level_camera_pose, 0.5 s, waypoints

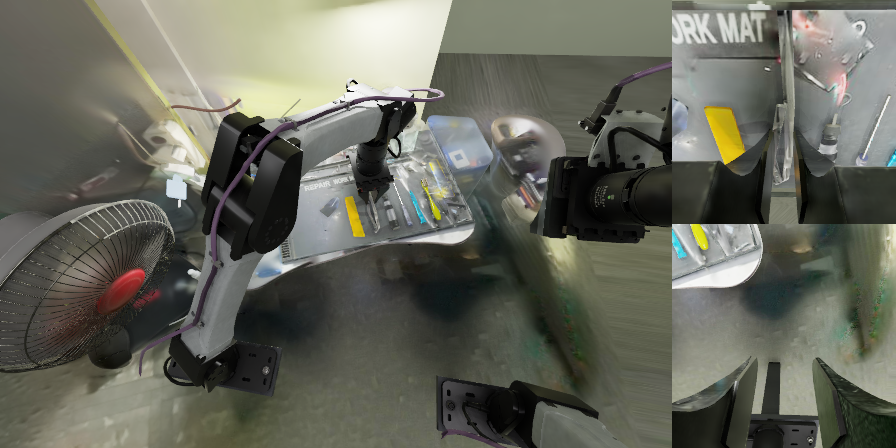R 297 381 171, 6 88 48, 99 -1 -12, 45. L 39 550 334, -4 99 12, 98 2 19, 15. Camera 564, -7 90 44, 100 8 0
R574595293506588548599499488045 L510637334496599512598502519015

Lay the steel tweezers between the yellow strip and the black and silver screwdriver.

R574595293507588548599499488045 L510638334496599512598502518030
